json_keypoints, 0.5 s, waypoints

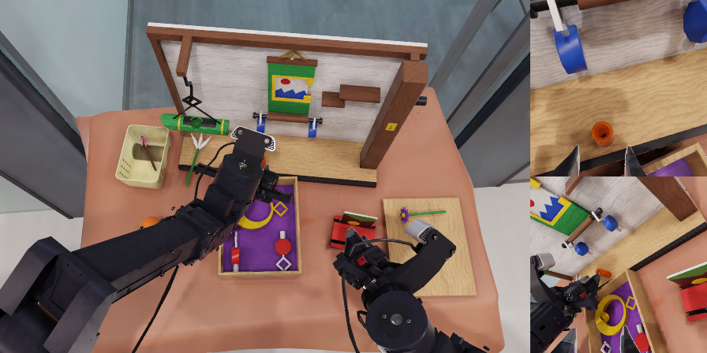R 264 -134 199, 85 18 -49, -26 -68 -69, 28. L 441 8 65, 70 -28 -66, -38 -92 -1, 27. Camera 126 -3 813, 37 0 -93, -3 -100 -1
{"right": {"points": [161.6, -154.7, 258.5, 270.2, -117.4, 216.0, 257.7, -149.9, 182.9]}, "left": {"points": [356.7, 41.9, 144.2, 431.6, -13.7, 65.1, 449.6, 29.9, 65.5]}}

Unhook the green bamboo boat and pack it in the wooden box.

{"right": {"points": [161.7, -154.6, 258.6, 270.4, -116.9, 216.5, 257.5, -150.4, 182.4]}, "left": {"points": [341.4, 89.9, 207.6, 401.4, 34.0, 116.6, 426.9, 75.4, 121.1]}}
